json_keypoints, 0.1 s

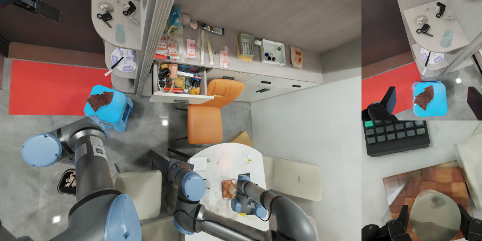R -48 -882 100, 4 -26 -97, -98 -18 0, 61. L 379 373 645, 49 0 -87, 0 -100 0, 88. Camera 143 60 1086, 19 -30 -94, 29 -89 34
{"right": {"points": [-52.6, -851.5, 215.6, -7.7, -875.2, 99.6, -87.3, -889.4, 99.9]}, "left": {"points": [319.8, 373.3, 749.8, 379.0, 319.5, 645.4, 378.6, 427.1, 645.2]}}

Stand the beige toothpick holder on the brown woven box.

{"right": {"points": [-52.6, -851.5, 215.7, 5.7, -871.8, 99.5, -100.2, -890.7, 99.5]}}
